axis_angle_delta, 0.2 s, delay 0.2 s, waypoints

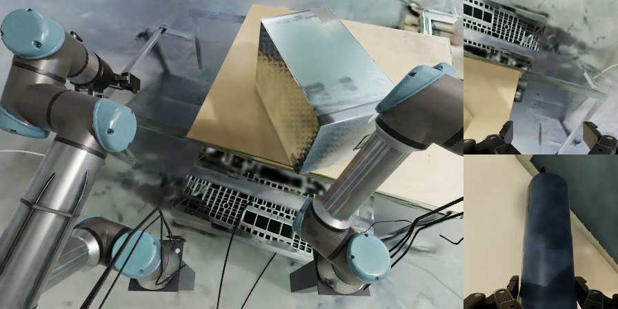R 607 -528 61, 23 30 -93, 48 79 37, 70. L 384 366 417, 48 1 -88, 0 100 1, 88. Camera -119 48 933, 51 1 -86, 2 -100 0

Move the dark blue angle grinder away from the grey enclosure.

right position: 0.8 -0.5 0.9; rotation: -0.27 -0.96 -0.01 0.6; gripper: 3.2
